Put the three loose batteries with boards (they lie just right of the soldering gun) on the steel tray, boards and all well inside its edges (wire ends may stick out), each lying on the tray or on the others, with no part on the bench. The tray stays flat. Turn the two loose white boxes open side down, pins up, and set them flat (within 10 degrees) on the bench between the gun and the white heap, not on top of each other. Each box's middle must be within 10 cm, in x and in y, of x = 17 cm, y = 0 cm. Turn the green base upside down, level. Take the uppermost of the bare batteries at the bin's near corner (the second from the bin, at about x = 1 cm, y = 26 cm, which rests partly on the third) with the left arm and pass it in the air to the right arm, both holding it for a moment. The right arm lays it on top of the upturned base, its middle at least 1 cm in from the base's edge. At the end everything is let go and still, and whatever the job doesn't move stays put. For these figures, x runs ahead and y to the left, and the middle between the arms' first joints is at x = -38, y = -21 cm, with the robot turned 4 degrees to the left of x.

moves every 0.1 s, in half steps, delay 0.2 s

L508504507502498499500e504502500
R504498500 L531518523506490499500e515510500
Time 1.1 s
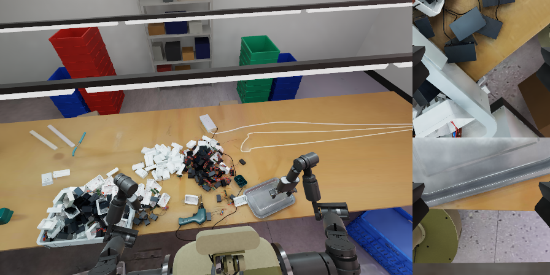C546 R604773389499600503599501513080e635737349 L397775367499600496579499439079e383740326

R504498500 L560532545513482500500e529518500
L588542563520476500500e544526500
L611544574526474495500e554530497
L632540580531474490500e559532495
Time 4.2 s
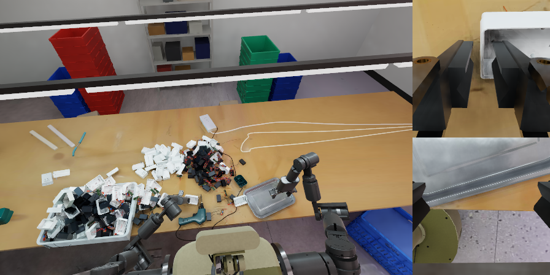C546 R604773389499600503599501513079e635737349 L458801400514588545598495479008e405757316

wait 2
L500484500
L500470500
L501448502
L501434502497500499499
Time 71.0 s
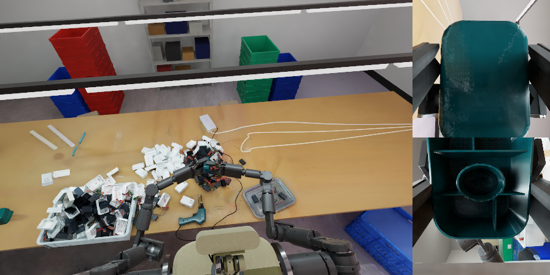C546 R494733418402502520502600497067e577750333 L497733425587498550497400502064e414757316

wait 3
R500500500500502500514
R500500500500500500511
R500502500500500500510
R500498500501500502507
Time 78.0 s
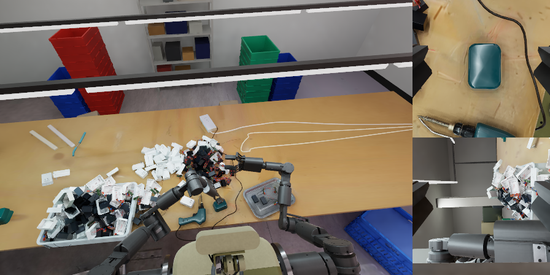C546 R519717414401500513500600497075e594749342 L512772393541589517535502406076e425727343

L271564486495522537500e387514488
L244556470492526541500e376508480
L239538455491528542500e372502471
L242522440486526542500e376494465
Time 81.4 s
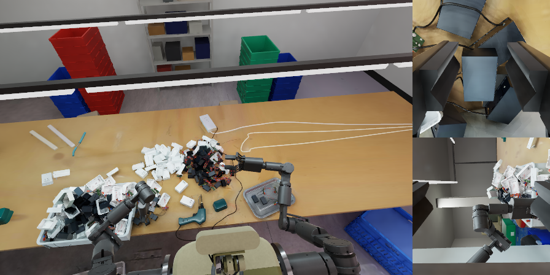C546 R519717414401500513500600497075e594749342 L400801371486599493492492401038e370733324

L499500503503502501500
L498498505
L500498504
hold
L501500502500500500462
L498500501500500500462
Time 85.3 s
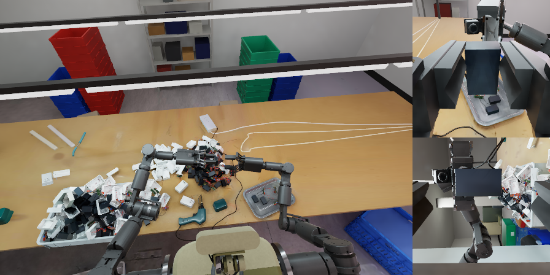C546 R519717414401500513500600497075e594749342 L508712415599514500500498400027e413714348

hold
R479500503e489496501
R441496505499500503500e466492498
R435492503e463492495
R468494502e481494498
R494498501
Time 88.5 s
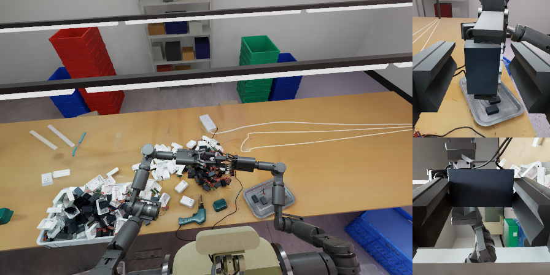C546 R508715414401499513499600497047e588748342 L508712415599514500501497400043e412714348

L476496500
L478498499
L462478500
L444458502
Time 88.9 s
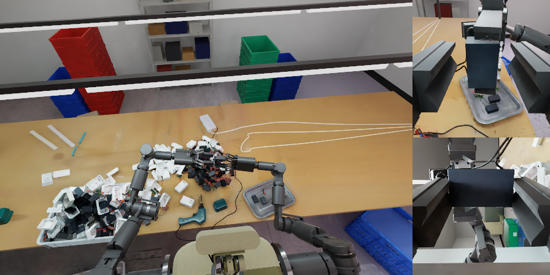C546 R508715414401499513499600497047e588748342 L504711415599514500501497400043e410713348

L442448503
L445442499
L460456499
L472470502e477474502
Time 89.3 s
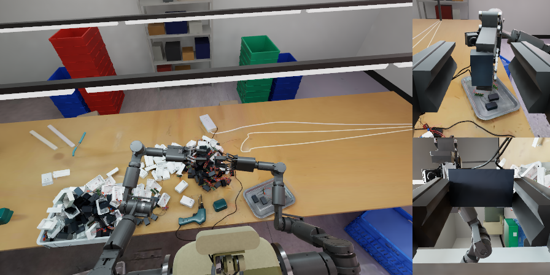C546 R508715414401499513499600497047e588748342 L494703415599514500501497400043e405710348

L487486500e483484501
L496496500
hold
hold
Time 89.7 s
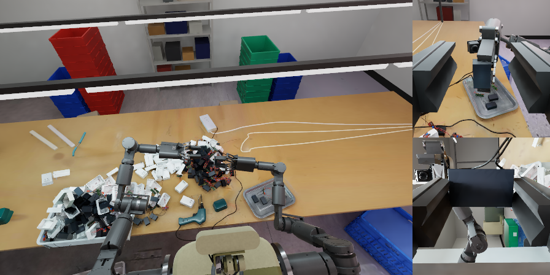C546 R508715414401499513499600497047e588748342 L489697415599514500501498400043e401706349

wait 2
R491504495503498497490e499498503
R471516480512492488490e499492507
R446534459525482478490e500486513
R429556440538474467490e501480517
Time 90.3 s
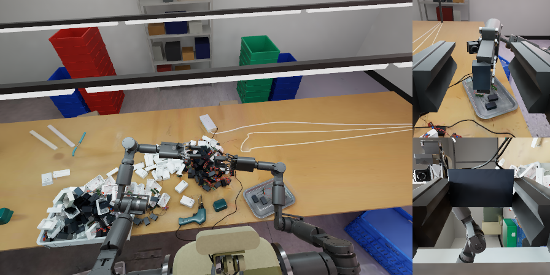C546 R506717413401502511503600501047e588747343 L489697415599514501501498400043e401705349

R425580427547468459490e501474522
R435604422554460451490e503470525
R453626421561454446490e504464529
R482640431564450442490e507464530
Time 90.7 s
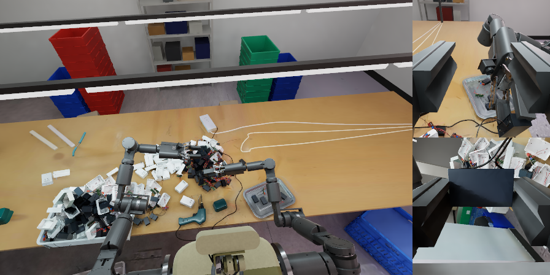C546 R492731400404527495524591533047e588743346 L489697415599514501501498400043e401705349

R514650445561446441490e509462529
R546648466559444442490e511462528
R574638488555444442490e512462525
R592620508549448444490e513464523
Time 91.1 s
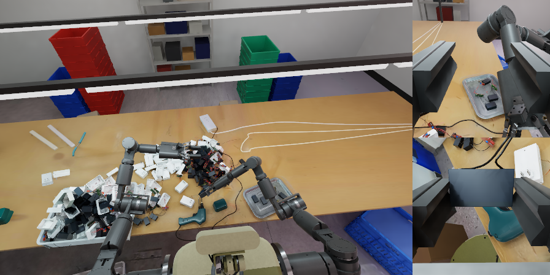C546 R490761387429569485531550581047e590735352 L489697415599514501501498400043e401705349

R598596526541456450490e514468520
R591570531531464457490e510472517
R572544528523472468490e508478512
R541522518514484483490e505488506
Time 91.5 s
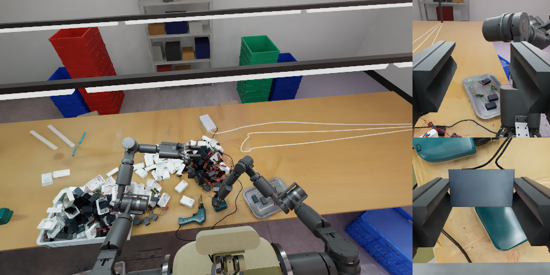C546 R512787390470595495506507600047e592728357 L489697415599514501501498400043e401705349

R515506509504496494490e503496503
R503502503
hold
hold
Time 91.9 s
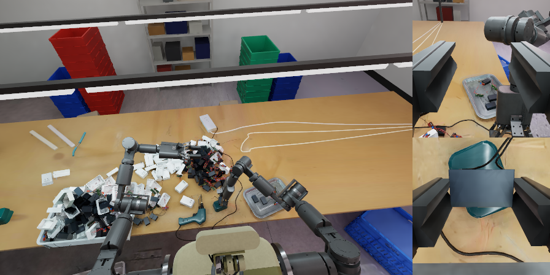C546 R518790392479598499499501600047e593726358 L489697415599514500501498400043e401705349

hold
R500512500
R500524500502498499490
R499528498
R499526498
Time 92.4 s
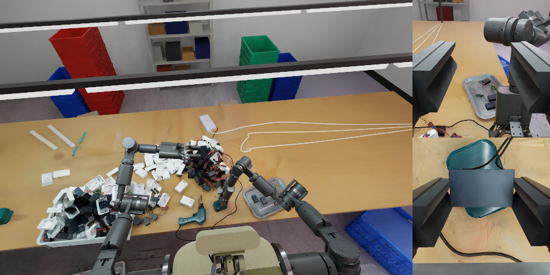C546 R518792393479598500499500600047e593726358 L489697415599514500501498400043e401705349

R500518500
R500512500
R500506500501500502516
R502502499500500500516
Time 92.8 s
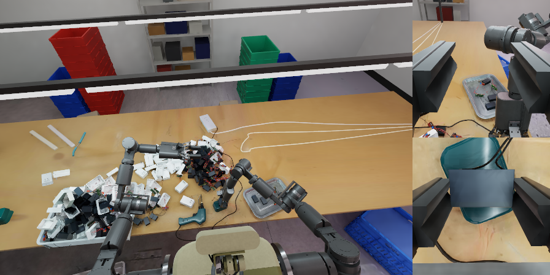C546 R518797393479598500499500600047e594728357 L489697415599514500501498400043e401705349

R499502498500500500515
R499502498500500500507
hold
hold
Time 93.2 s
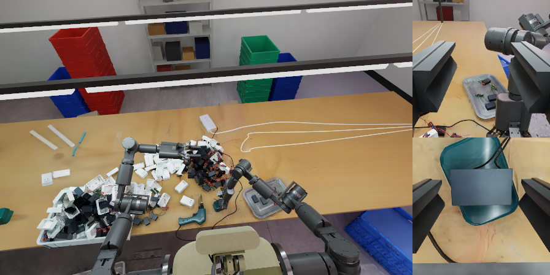C546 R518797392479598500499500600061e594728357 L489697415599514500501498400043e401705349

hold
R502476499
R503450501
R505420502
R504398500
R503414501
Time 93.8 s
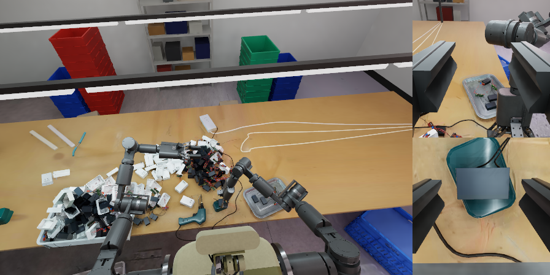C546 R518788392480598500498500600061e594725359 L489697415599514501501498400043e401705349

R503438501
R503468501
R501492502
hold
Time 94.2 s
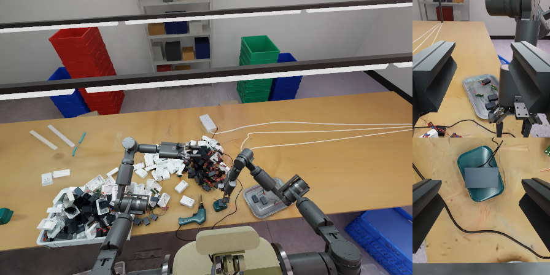C546 R519775392479598500499500600061e593719362 L489697415599514501501498400043e401705349

hold
hold
hold
hold
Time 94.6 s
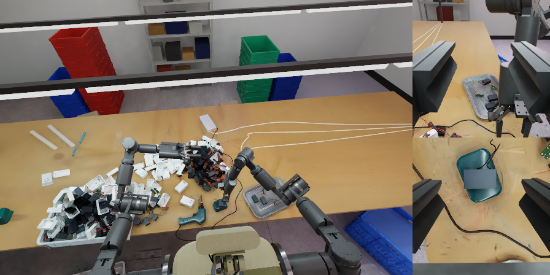C546 R519774393479598500499500600061e593718362 L489697415599514501501498400043e401705349

hold
hold
hold
hold
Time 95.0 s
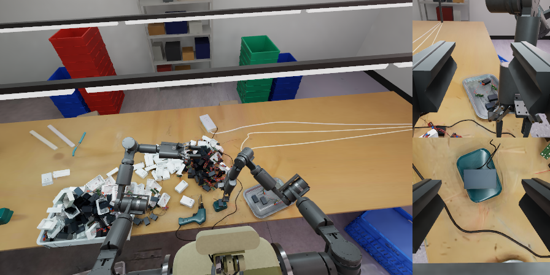C546 R519774393479598500499500600061e593718362 L489697415599514501501498400043e401705349

hold
hold
hold
hold
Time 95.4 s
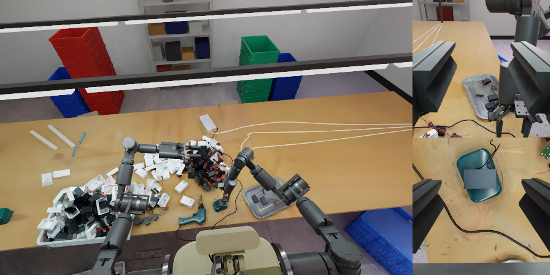C546 R519774393479598500499500600061e593718362 L489697415599514500501498400043e401705349

done
